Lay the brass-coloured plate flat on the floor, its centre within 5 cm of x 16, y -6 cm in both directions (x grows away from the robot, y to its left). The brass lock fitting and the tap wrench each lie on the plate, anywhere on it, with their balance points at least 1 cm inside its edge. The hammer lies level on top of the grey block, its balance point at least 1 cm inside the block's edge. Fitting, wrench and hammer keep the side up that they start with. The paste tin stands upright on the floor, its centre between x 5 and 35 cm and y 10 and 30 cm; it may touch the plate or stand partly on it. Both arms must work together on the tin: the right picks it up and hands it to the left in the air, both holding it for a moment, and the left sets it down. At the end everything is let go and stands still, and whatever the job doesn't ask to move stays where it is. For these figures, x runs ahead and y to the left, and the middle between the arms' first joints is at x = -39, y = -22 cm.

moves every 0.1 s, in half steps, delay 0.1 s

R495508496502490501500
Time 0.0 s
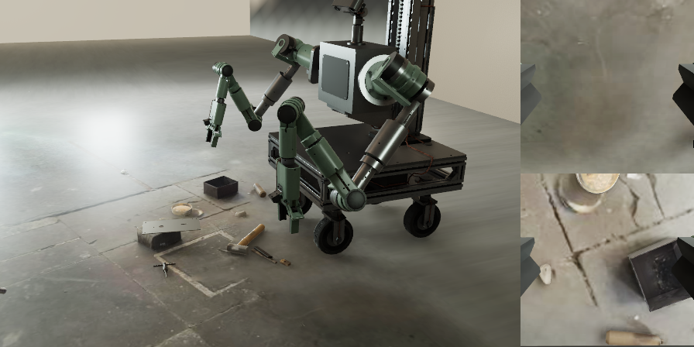C520 R449665793476596488465503594077e498647832 L525663582502600500467500594077e570638582

R488518493503482499500
R474534489505464498500
R462550482509448499500
R454560479511438500500
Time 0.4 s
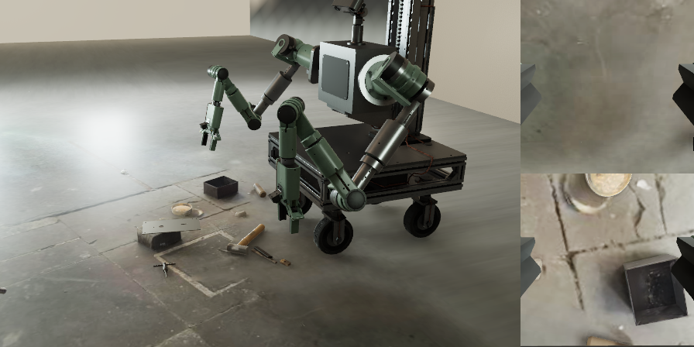C520 R445670790480597486445500583077e497646835 L525663582502600500467500594077e570638582

R453566478511430498500e471476538
R453570478511430498500
R451570478511432498500
R449568477511432498500
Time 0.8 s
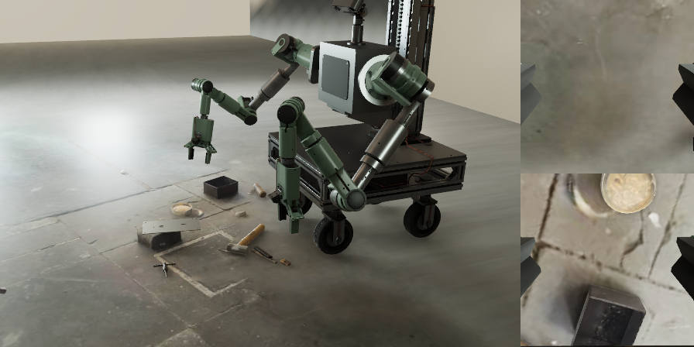C520 R434687784490599486407495535077e490641841 L525663582502600500467500594077e570638582

R449570475511430498500
R449572475511430498500
R448570475511430500500
R449572475511432500500
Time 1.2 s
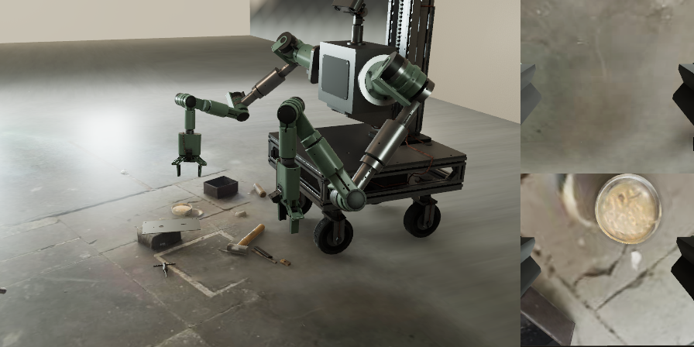C520 R423702779497600491402495479077e481636836 L525663582502600500467500594077e570638582

R449574475511434498500
R458568481510444497500
R463560480508452501500
R476546485506470502500
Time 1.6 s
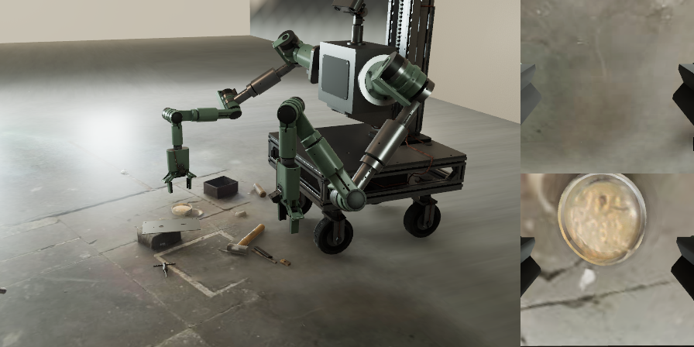C520 R414717774501600498422499437077e474632826 L525663582502600500467500594077e570638582

R489534496503486499500
R494516498
R499506502
hold
